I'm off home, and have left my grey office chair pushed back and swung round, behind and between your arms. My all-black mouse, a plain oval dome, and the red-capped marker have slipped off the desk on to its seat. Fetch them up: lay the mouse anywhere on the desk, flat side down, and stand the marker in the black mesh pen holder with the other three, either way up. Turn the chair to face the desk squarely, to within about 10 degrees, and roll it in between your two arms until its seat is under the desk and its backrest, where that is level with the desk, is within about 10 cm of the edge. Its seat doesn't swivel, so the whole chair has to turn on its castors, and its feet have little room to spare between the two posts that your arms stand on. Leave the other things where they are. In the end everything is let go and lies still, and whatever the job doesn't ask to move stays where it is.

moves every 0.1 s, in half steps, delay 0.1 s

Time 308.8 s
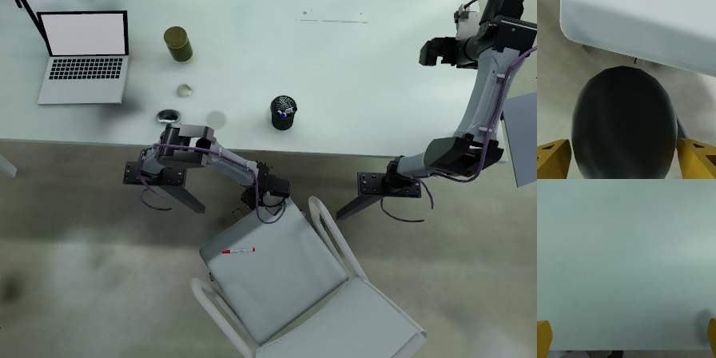C575 R620684380502589546600501495093 L492774306498600500438499421064

L442412569500438498500
L443422565500440498500
L443428563500442498500
L456444544500456498500
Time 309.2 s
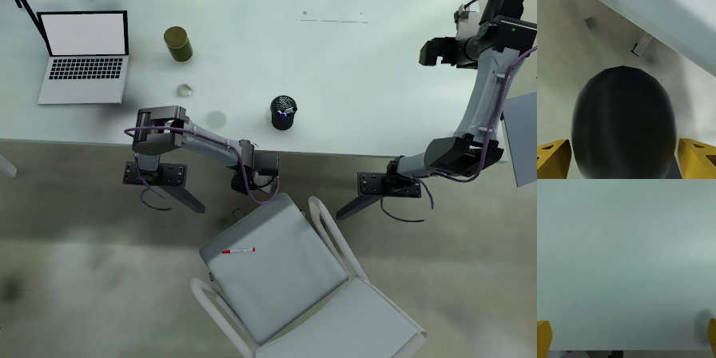C575 R620684380502589546600501495093 L483764317498600500463499407064

L458448544500456498500
L456448550500452498500
L451444562500444498500
L451444566500440498500
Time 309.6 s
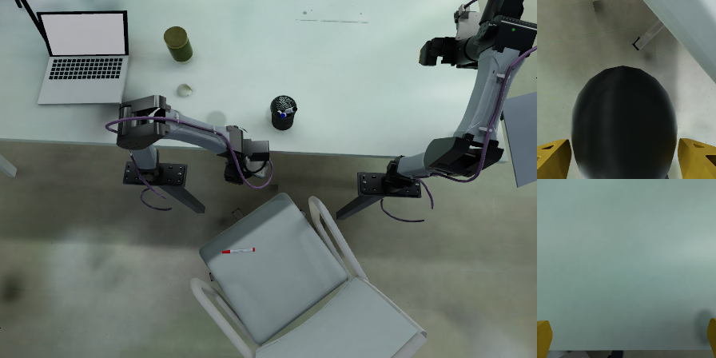C575 R620684380502589546600501495093 L476759325498600499484499401064

L459450564500442498500
L465458563500442498500
L473466564500442498500
L480468568500442498500
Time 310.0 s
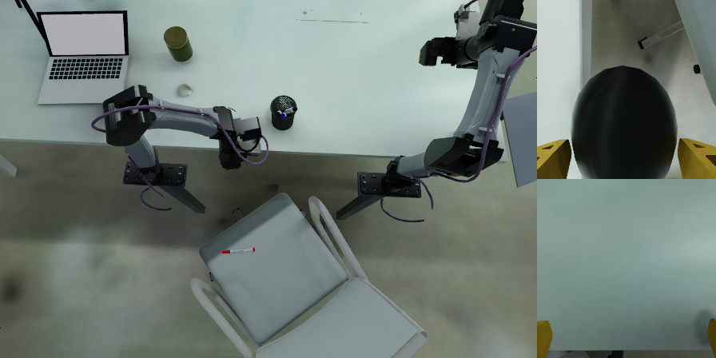C575 R620684380502589546600501495093 L471754337499600499513499401064

L492472573500442498500
L505472578502442496500
L519480585502448496500
L521492583502456496500
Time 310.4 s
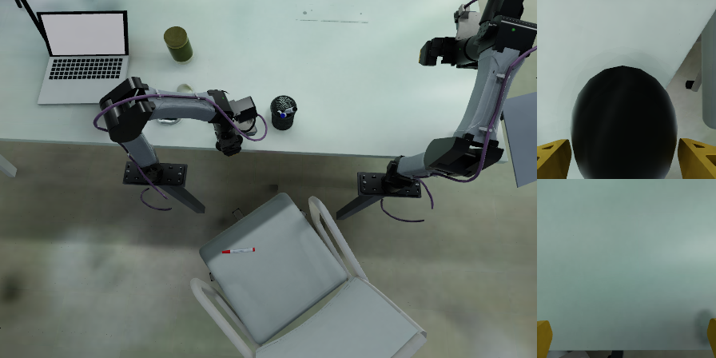C575 R620684380502589546600501495093 L468753349499600499540500408064

L518496573500464498500
L515492557502472496500
L518492547502478496500
L517494541503484494500
